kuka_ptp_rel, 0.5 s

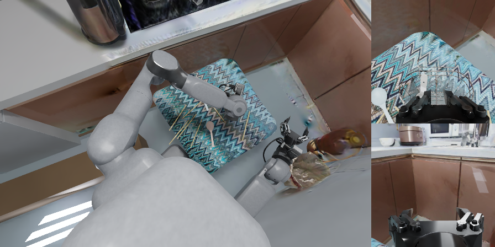R joints -56 82 29 97 5 -27 -7, 657 -198 274, 95 14 -27, 15 -99 0, 88. L joints -9 -65 70 -83 -130 -14 -74, 599 143 149, 51 28 -81, 49 -87 0, 23. Camera 100 9 1148, 19 19 -96, 71 -71 0

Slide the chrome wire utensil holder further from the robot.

L: PTP_REL {A1 -1.43, A2 -0.63, A3 3.00, A4 0.94, A5 -1.82, A6 -0.84, A7 1.97}
L: GRIP(22.9)
